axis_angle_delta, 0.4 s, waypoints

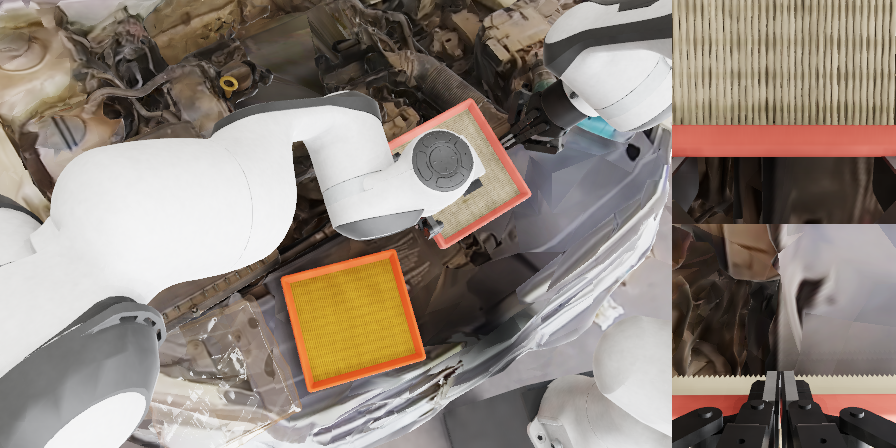R 470 -389 120, 11 42 -90, -90 -33 -27, 1. L 397 -182 107, 31 -8 -95, -90 -33 -27, 85. Camera 39 16 896, 39 -8 -92, -20 -98 0

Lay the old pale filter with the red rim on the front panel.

right position: -3.0 -2.2 -1.5; rotation: 0.82 -0.48 0.32 1.7; gripper: 0.0
left position: -2.5 -4.1 -1.2; rotation: -0.16 -0.99 0.03 1.9
